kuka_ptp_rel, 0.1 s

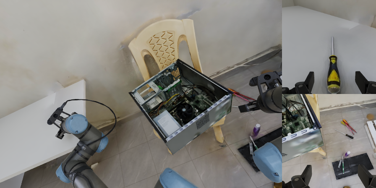R joints -72 -53 -111 -78 83 14, 371 -283 693, 50 1 -86, 4 -100 1, 88. L joints -41 -81 -103 -27 100 -6, 458 626 782, 44 76 -48, 87 -50 1, 79. Camera -2 -10 1349, 66 24 -71, -5 -93 -35

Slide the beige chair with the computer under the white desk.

L: PTP_REL {A1 -0.08, A2 0.14, A3 0.42, A4 -0.69, A5 0.09, A6 0.00}
L: GRIP(87.2)
